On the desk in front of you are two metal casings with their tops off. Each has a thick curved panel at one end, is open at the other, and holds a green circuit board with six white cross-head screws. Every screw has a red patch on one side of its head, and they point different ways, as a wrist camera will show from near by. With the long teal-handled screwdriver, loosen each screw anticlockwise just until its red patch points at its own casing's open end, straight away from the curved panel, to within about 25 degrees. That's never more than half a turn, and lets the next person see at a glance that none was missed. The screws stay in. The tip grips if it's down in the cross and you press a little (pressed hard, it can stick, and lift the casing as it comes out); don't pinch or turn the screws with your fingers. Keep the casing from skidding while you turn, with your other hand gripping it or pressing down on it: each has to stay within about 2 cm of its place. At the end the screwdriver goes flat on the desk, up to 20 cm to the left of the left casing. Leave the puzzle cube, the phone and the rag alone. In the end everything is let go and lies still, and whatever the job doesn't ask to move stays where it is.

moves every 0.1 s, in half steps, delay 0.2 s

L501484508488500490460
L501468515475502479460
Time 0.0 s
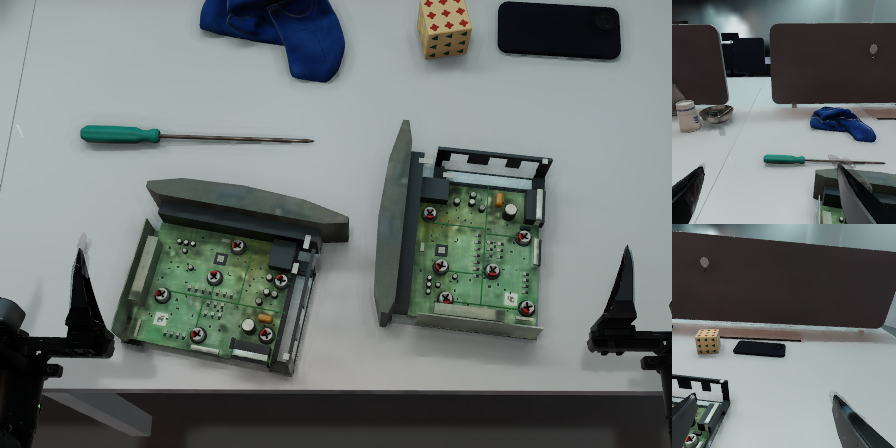C567 R575667314503501600600495497087 L430667312502498600600498498088

L501456521472500474473
L504462524468502471492
L501470527468500471500
L504470530468500471500
L504474535468496471500
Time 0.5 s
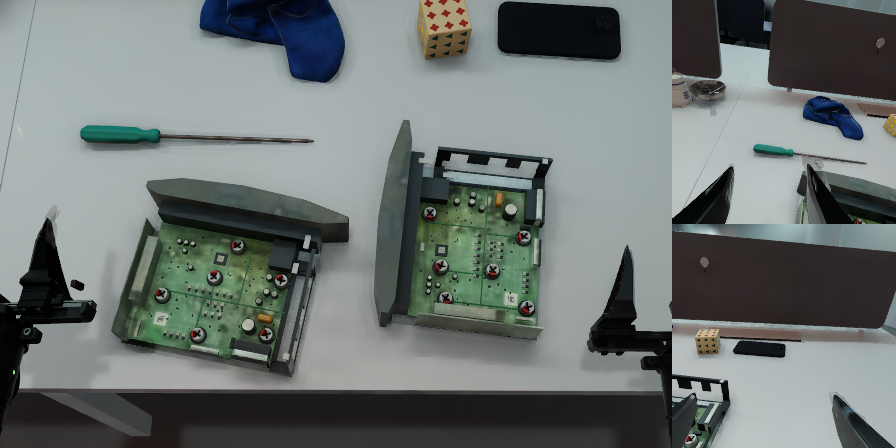C567 R575667314503501600600495497087 L431658316503519598598482500048

L505476537468494469500
L501480538468492471500
L500482540468492471500
L502486542466492472500
L503490544466492472500
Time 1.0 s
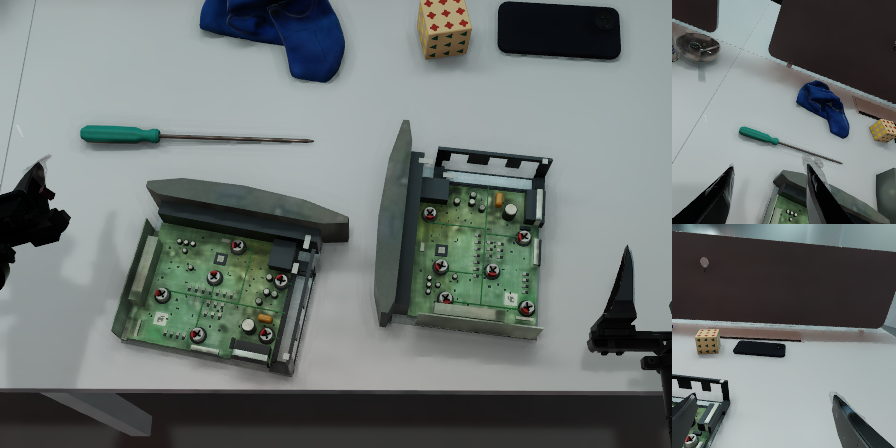C567 R575667314503501600600495497087 L431651325506542590592462512048

L501496544469488473500
L501500544469488473500
L501504544467486474500
L501506544467486474500
L499512545468484475500
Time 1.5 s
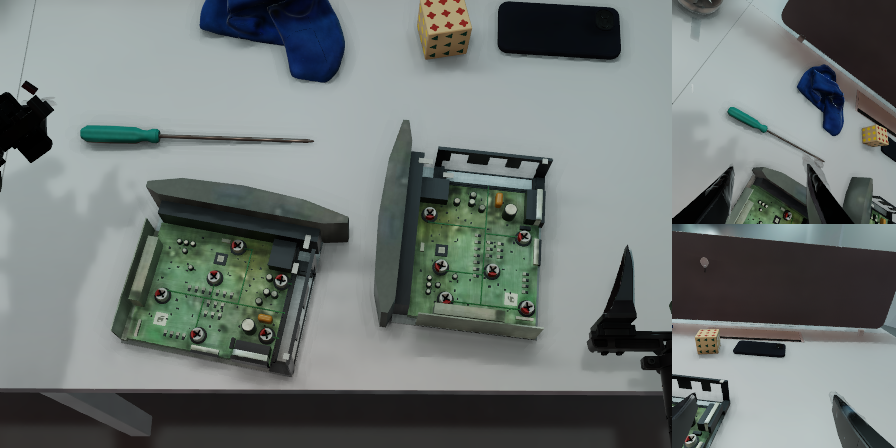C567 R575667314503501600600495497087 L432649337510563577580449531048

L498516543468484475500
L500520540467482478500
L500524540467480478500
L499532539467480478500
L500536534467480478500
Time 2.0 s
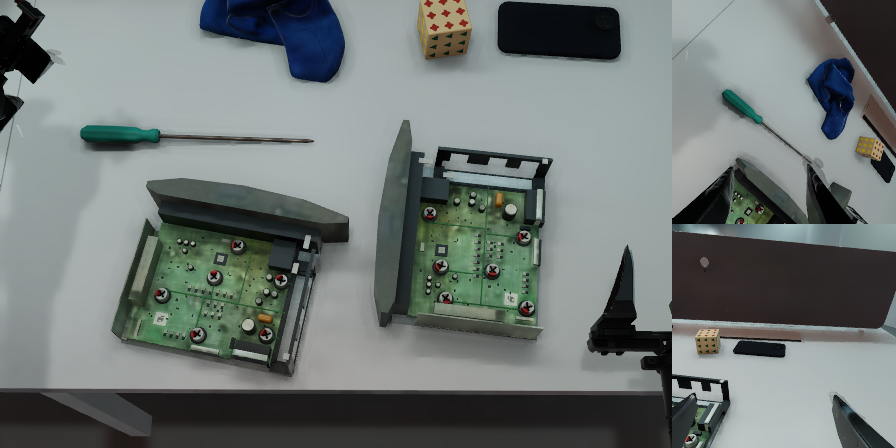C567 R575667314503501600600495497087 L431651351514579560565447555048

L498540530465478481500
L500542530465478481500
L499548526465478481500
L499550522466476482500
L500554517464476483500
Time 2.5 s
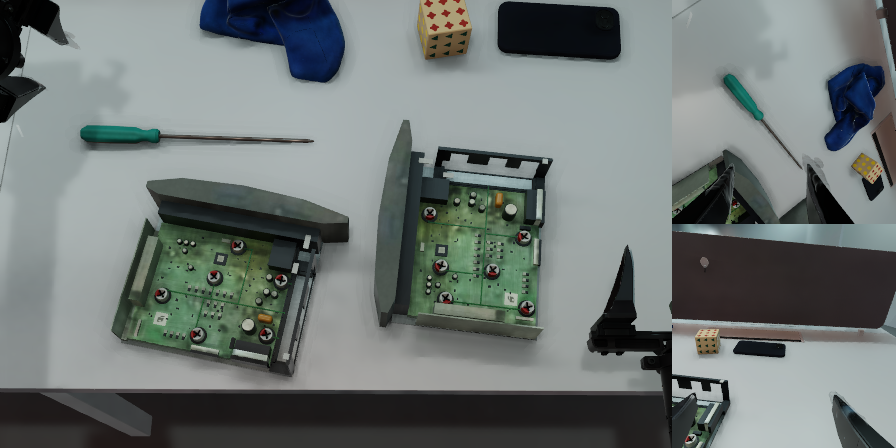C567 R575667314503501600600495497087 L431661362518590540547457577048

L501558515464476483500
L499564509465476485500
L499564504466474487500
L500560500466476489500
L501554496471478489500
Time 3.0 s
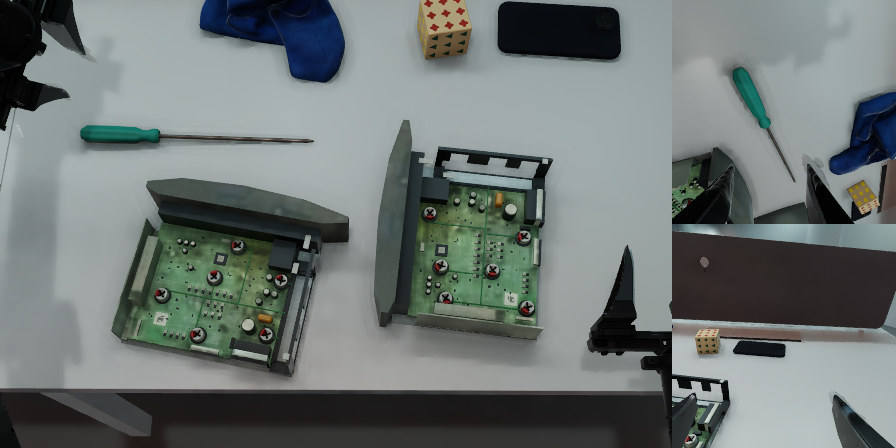C567 R575667314503501600600495497087 L430675369524595519527475593048

L502544493474482492500
L502518493485490495500
L503514490488492496500
L503514490488492496500
L501520491486490497500
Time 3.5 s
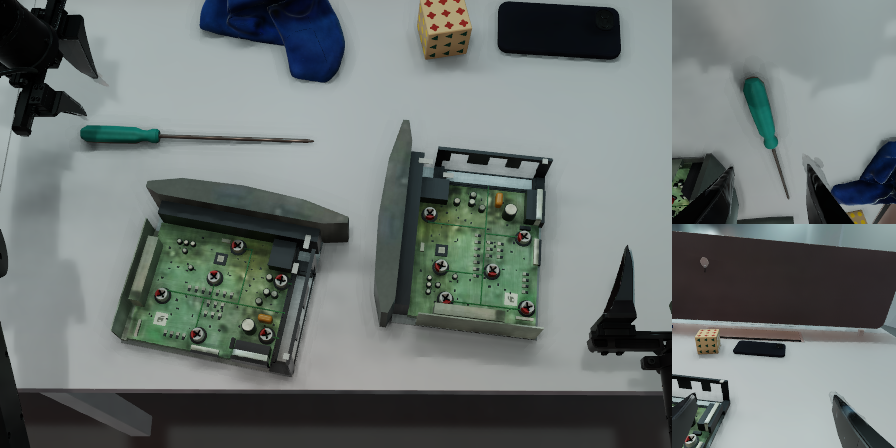C567 R575667314503501600600495497087 L429687371527596505513491599048

L500518489488492496500
L501512491490494495500
L501510491490494495500
L503512490490494497500
L503510490490494497500
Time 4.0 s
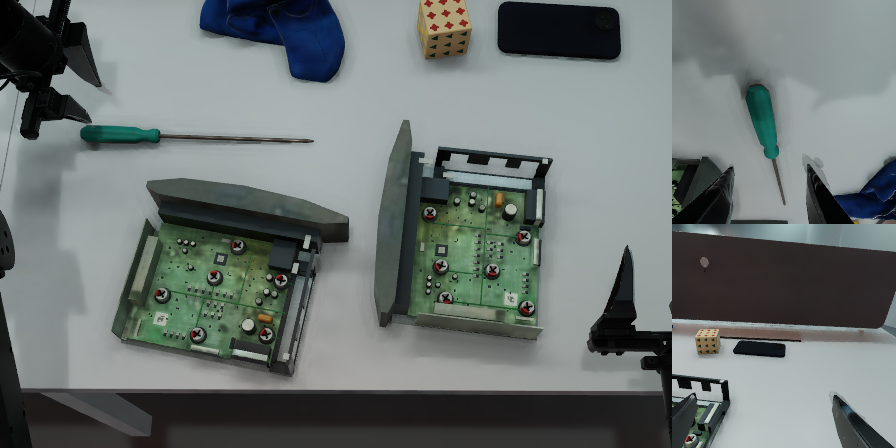C567 R575667314503501600600495497087 L429692371529596500508498600048

L502506493493496498500
L503502490493496498500
L503496490
L501494491
L501494491
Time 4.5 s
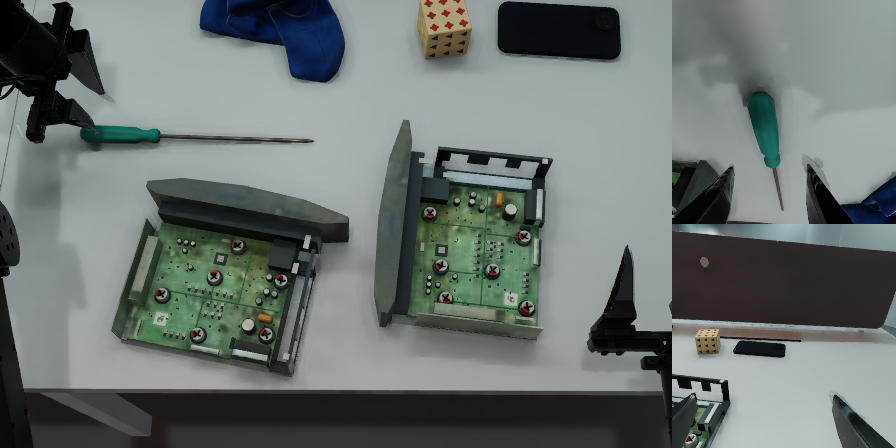C567 R575667314503501600600495497087 L429694371529596497505501600048

L501494491
L502494495
L501496497
hold
hold
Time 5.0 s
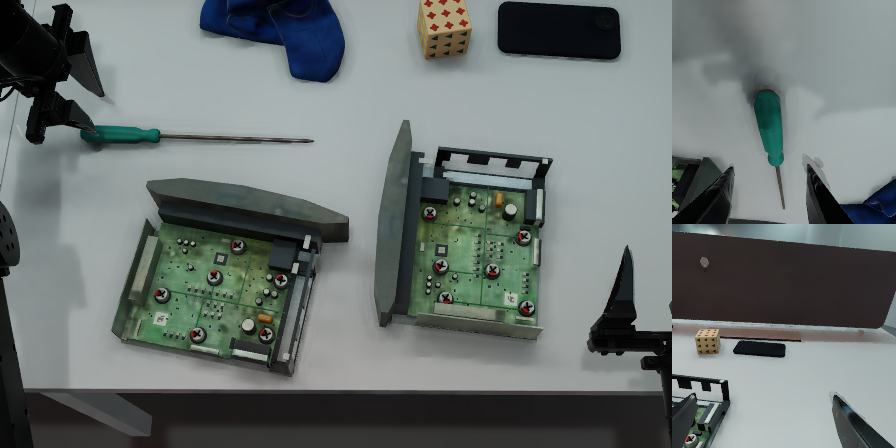C567 R575667314503501600600495497087 L429694370530595496504503600048

hold
L509524495
L516550492501498502500
L518556502504496505500
L517550511508496506500
L512540510506498504500
L506534511506498504500
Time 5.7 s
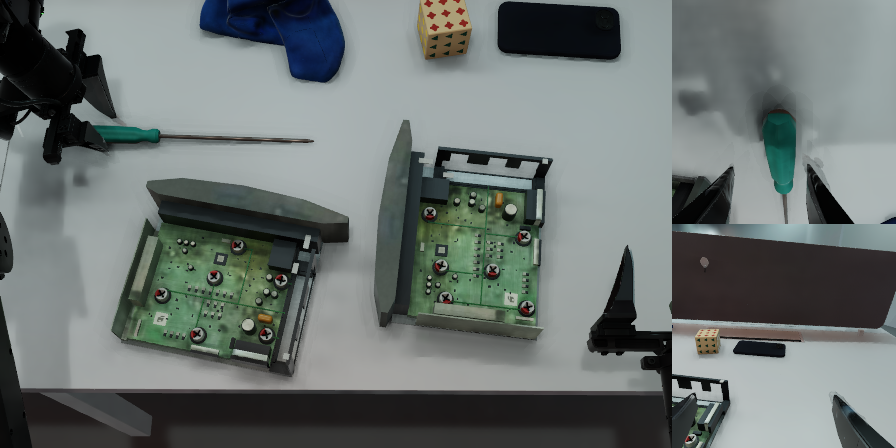C567 R575667314503501600600495497087 L432703367530595494502505600048

L501518508
L498510505
L498510505501500504460
L498510505501500504460
L496510499499500503467
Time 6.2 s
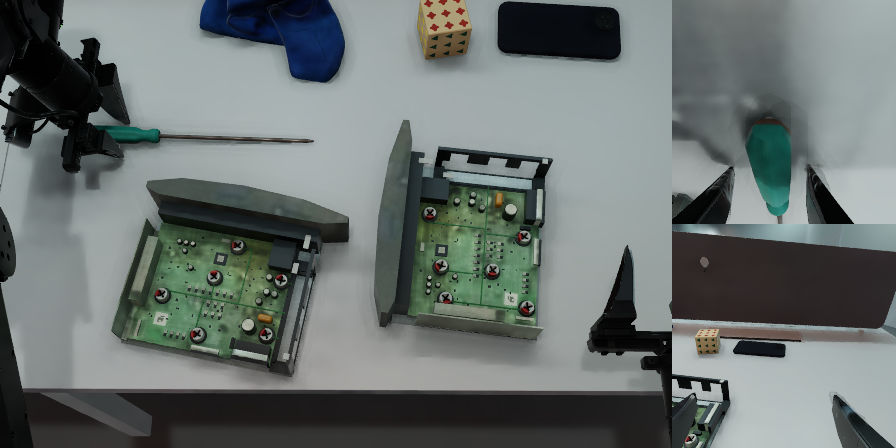C567 R575667314503501600600495497087 L434707368529596497501503600041

L496510499499500503481
L497508499499500503481
L497508499499500503481
L497496499
L496484499
L495452493499502503490
L500424489500506500490
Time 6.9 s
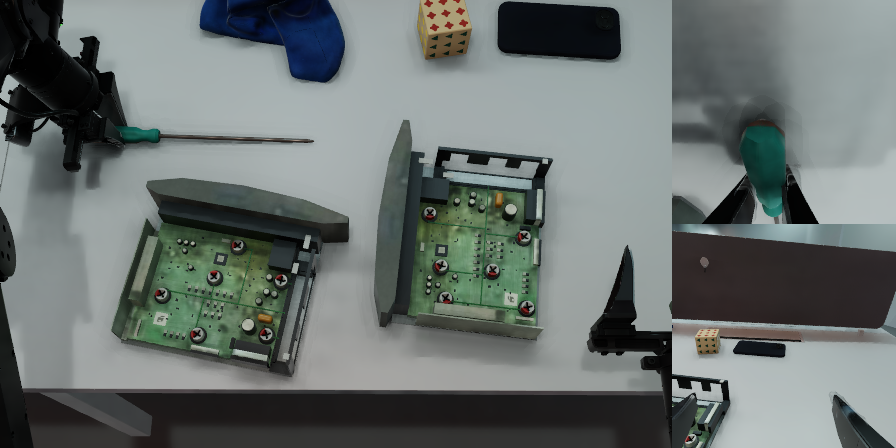C567 R575667314503501600600495497087 L434707369529596497501503600020

L509406467501508496490
L513396447502510495490
L516416433502510495490
L517444428502508493490
L518462436502508493490
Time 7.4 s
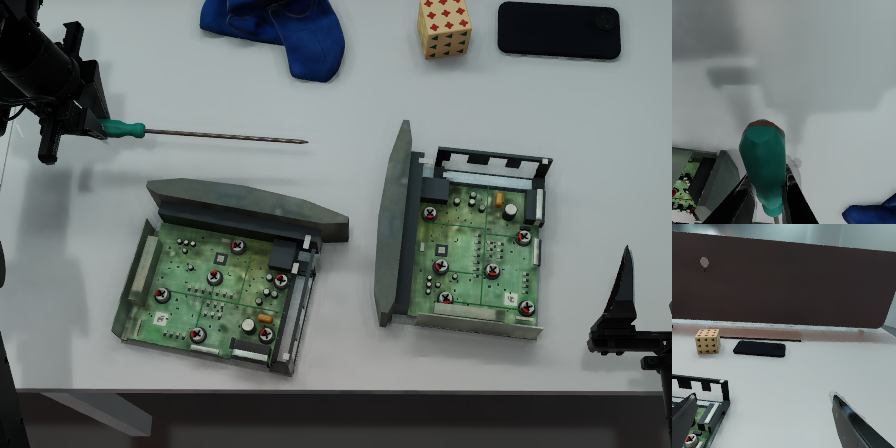C567 R575667314503501600600495497087 L433692361527596495504504600020

L517472441504508494490
L519480436506508494490
L518484438506506494490
L517490441506506494490
L517498441506508494490
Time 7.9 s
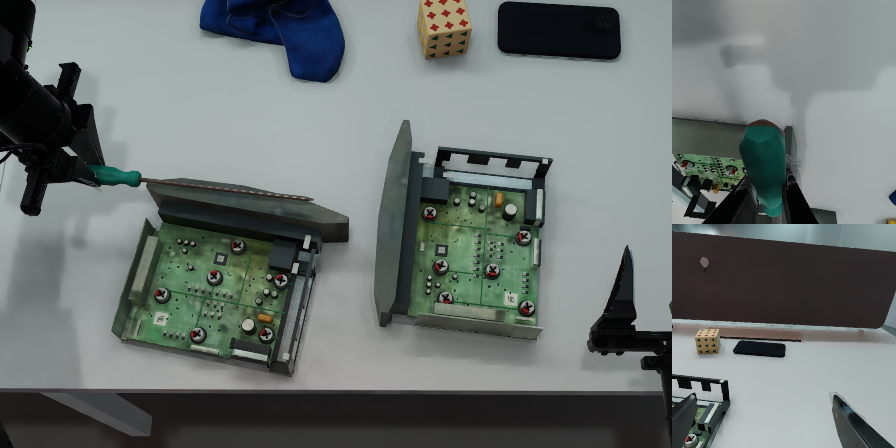C567 R575667314503501600600495497087 L436687343527596491510506599020

L518500443506508494490
L514496467506504494490
L513498478506504494490
L513504478506504494490
L513502476504504494490
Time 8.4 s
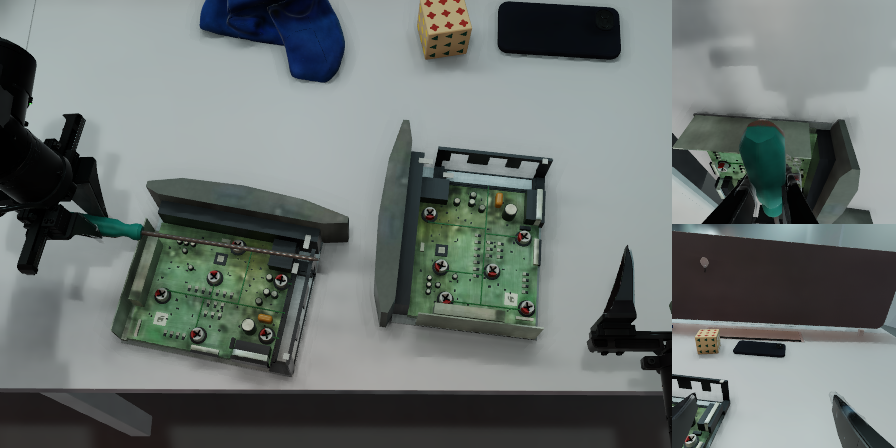C567 R575667314503501600600495497087 L438688330528596491514505599020

L510500481504504494490
L510498486504504494490
L510496488504504494490
L510496492504502494490
L512496492504502494490
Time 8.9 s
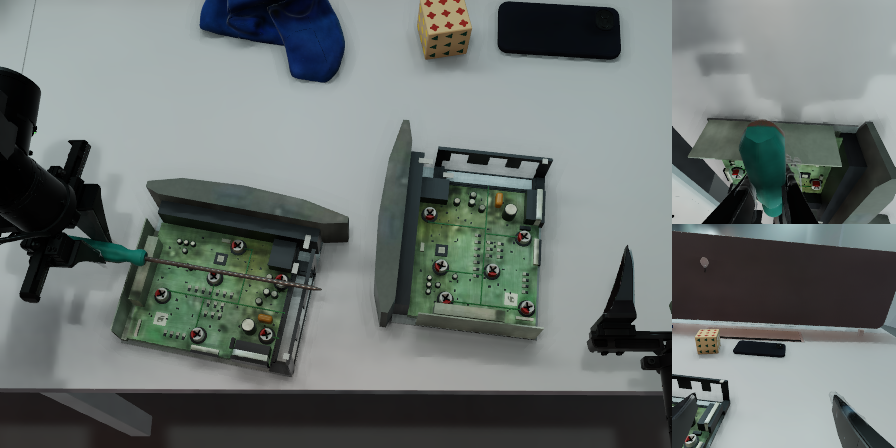C567 R575667314503501600600495497087 L438691324528596491516505599020

L511496490504502494490
L510494492504502494490
L508492499504502494490
L510492503504502494490
L510490503504502492490
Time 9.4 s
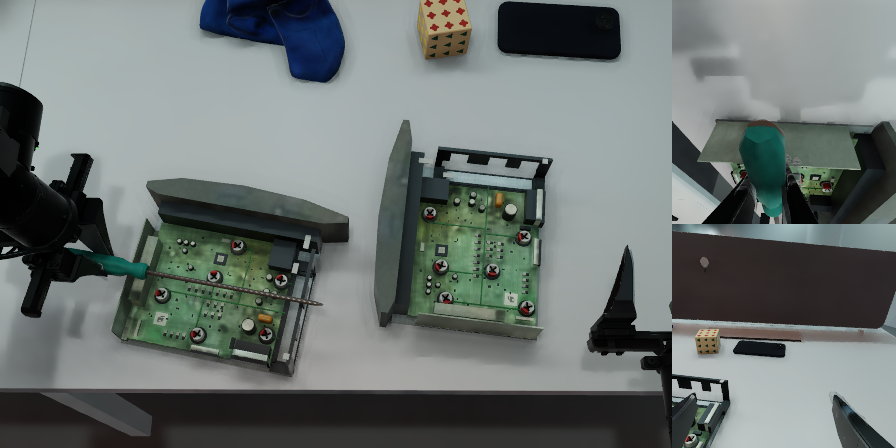C567 R575667314503501600600495497087 L439692321528596491517504598020

L510490503502500493490
L508490504502500495490
L507490502
L505492502
L504494501
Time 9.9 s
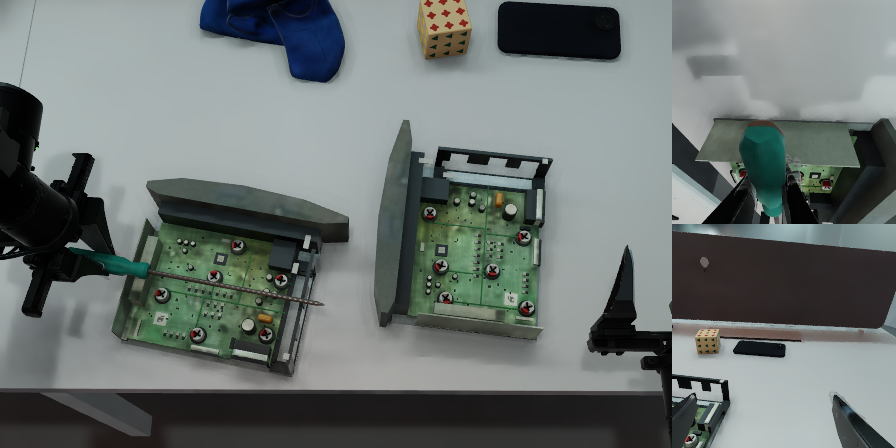C567 R575667314503501600600495497087 L439692321529595491517503598020

hold
hold
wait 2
L499510498500502500490
L499520496500504500490
L499522496
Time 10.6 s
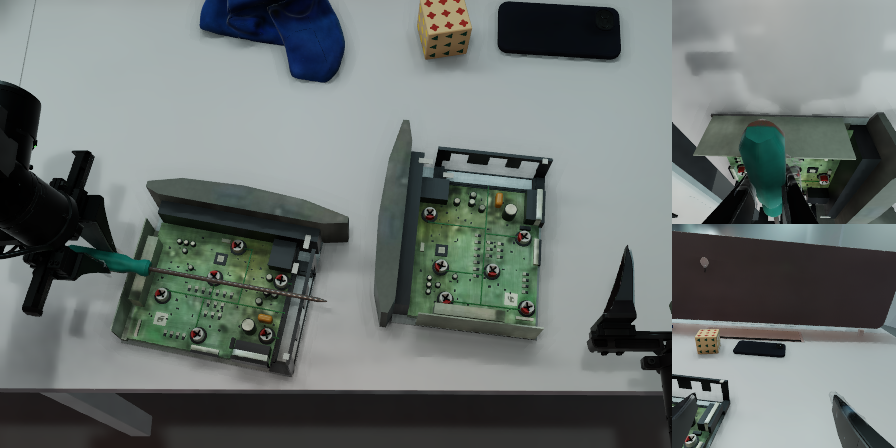C567 R575667314503501600600495497087 L440691321530595492517503598020

L498520501
L499516503
L501512502
L501508502500502500517
L498508501500502500517
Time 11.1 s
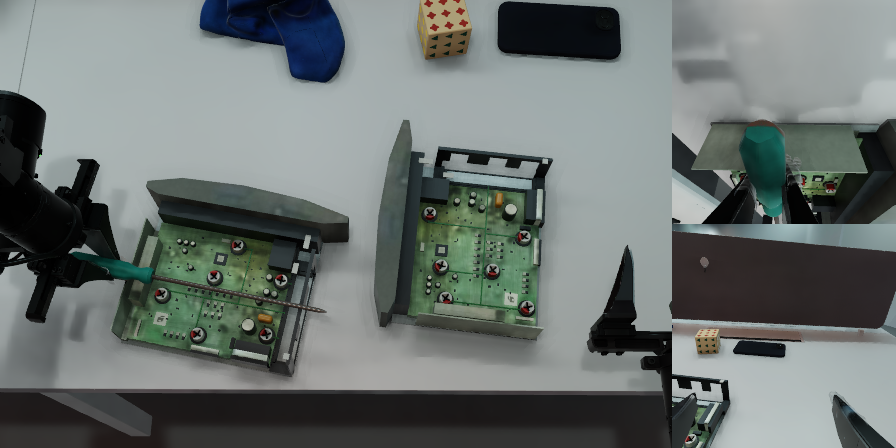C567 R575667314503501600600495497087 L440694321530595492519502598020

L498508501500500500513
L498508501
L498506501
L497504499
L497504499
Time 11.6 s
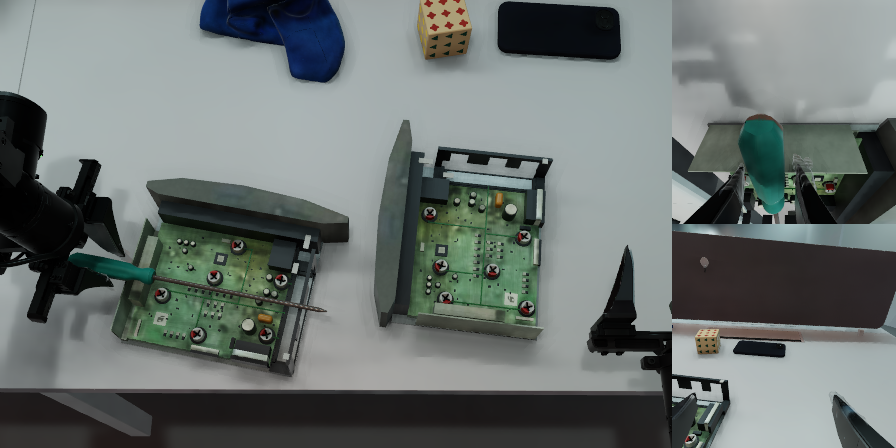C567 R575667314503501600600495497087 L440695321531595492520502598034

L498506501515500499500
L499508503528500496500
L500502511540500492500
L502502516543500491500
L504502518543500491500
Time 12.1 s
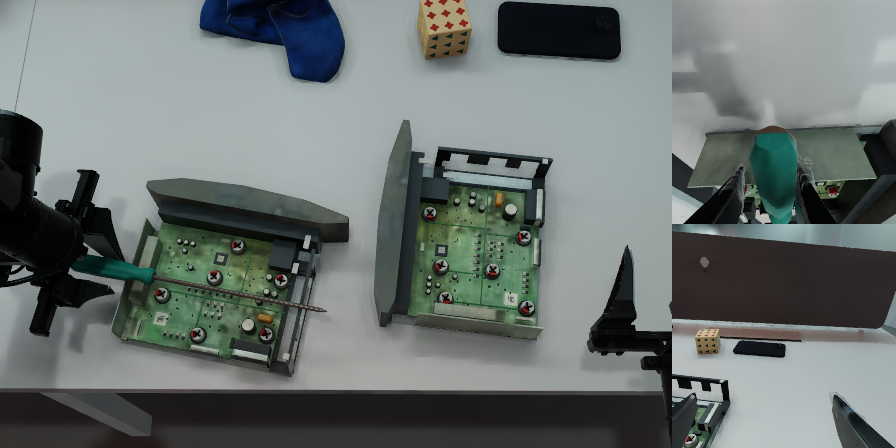C567 R575667314503501600600495497087 L440696319532595501519492598034

L507500519543502491500
L506498521543502491500
L506496521543502491500
L504494518530500494500
L503490514516500496500
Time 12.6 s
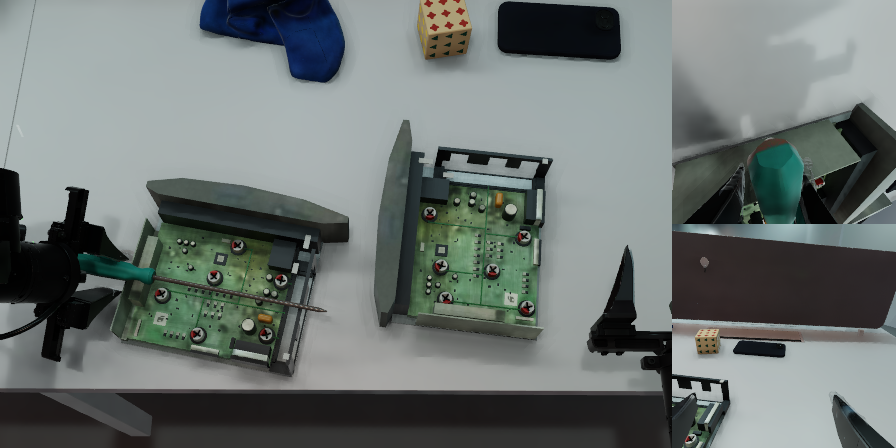C567 R575667314503501600600495497087 L441698320538587530517461591034

L501492510508500499500
L500494506
L500494506
L500494506
L501496504
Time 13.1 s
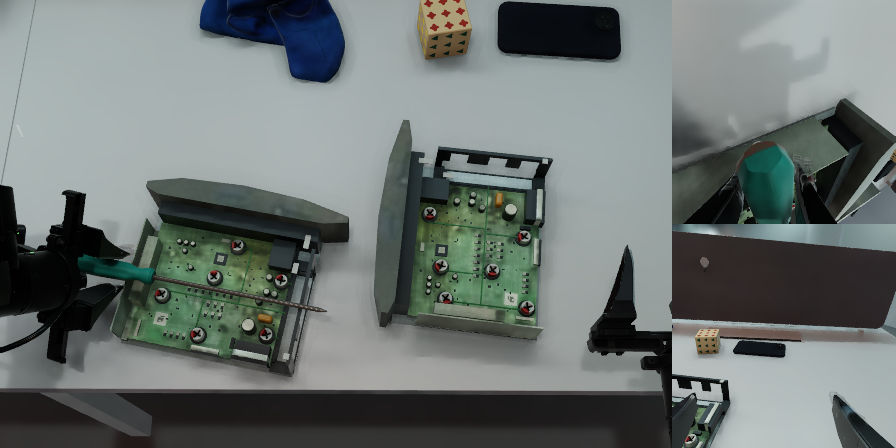C567 R575667314503501600600495497087 L441698321540584537517453587034

L501496504
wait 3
L499502503
L499504503
L499504503500500500466
L500504500500500500466
